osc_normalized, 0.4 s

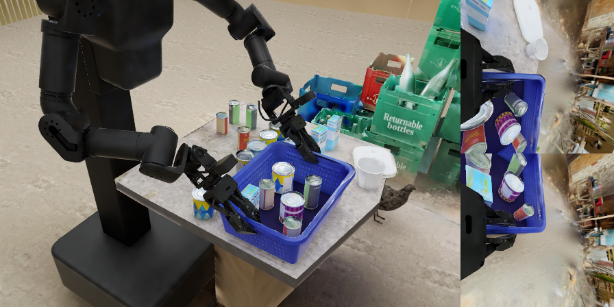R 524 -165 109, 76 6 -64, -3 -99 -14, 20. L 540 219 114, 76 -12 -64, -3 -99 14, 21. Camera 873 -823 865, -45 69 -57, 84 55 0

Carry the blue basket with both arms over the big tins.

[-0.002, 0.000, -0.089, 0.000, 0.000, 0.000, 1.00, -0.004, -0.002, -0.090, 0.000, 0.000, 0.000, 1.00]
